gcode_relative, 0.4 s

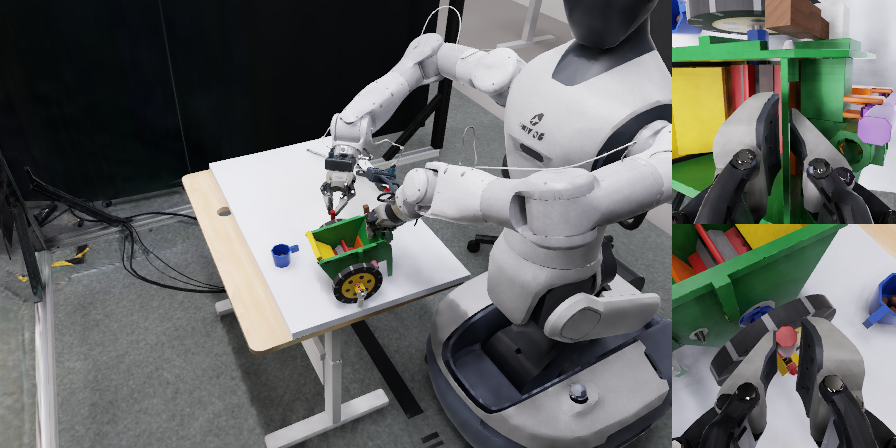R 440 -285 138, 52 67 -53, 78 -63 -2, 11. L 390 -179 145, 25 -57 -78, -93 9 -36, 4. Camera 880 695 971, -32 -71 -63, -91 41 0

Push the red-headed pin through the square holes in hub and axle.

T1 G91 G1 X-0.6 Y2.1 Z-0.4 A-1.2 B0.2 C0.1 S0.0
T2 G91 G1 X0.0 Y1.5 Z2.1 A-0.8 B-0.1 C-0.1 S0.0
